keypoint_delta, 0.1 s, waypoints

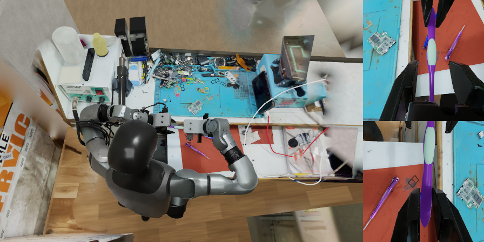R 49 905 286, -48 85 22, 6 -22 97, 12. L -31 897 289, 78 62 -1, -8 9 -99, 37. Camera 1021, 0 94 33, 100 0 0

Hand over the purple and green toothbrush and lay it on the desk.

R501500499500498513499503490 L506504502500500505499500496
